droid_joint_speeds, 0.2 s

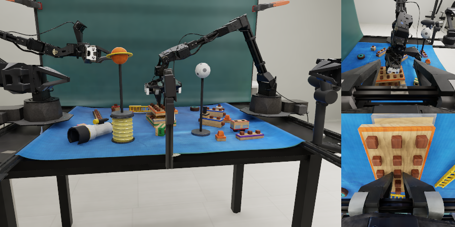R joints 2 28 -3 -16 66 -90, 41 -5 79, 25 2 -97, -15 99 -2, 13. L joints 0 -53 71 -2 -15 -1, -1 185 287, 0 -100 -5, -100 -1 4, 56. Camera -979 107 274, 96 -14 -22, -15 -99 0

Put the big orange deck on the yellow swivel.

[0.02, 0.04, -0.02, -0.03, -0.01, 0.04, 1.00, 0.00, 0.00, 0.00, 0.00, 0.00, 0.00, 0.00]
